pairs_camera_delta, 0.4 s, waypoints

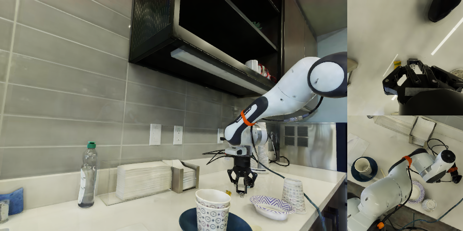R 326 359 812, -6 99 -9, 96 3 -28, 31. Camera 295, 6 -99 8

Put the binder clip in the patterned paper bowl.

position x=+3 y=-19 z=+1 rotation rx=+0.0 ry=+3.2 rz=-0.6 grip=-31
